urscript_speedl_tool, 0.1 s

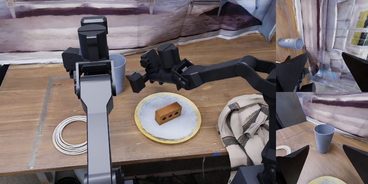R -6 605 736, -71 38 60, 64 -1 77, 85. L -110 397 606, -12 18 98, -2 -98 18, 85. Camera 768, 0 70 72, 100 0 0

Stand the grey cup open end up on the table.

speedl(in_tool([0.030, -0.001, -0.154, 0.03, -0.10, 0.00]), a=5) # right
rq_move(0) # right
speedl(in_tool([0.000, 0.000, 0.000, 0.00, 0.00, 0.00]), a=5) # left
rq_move(0) # left
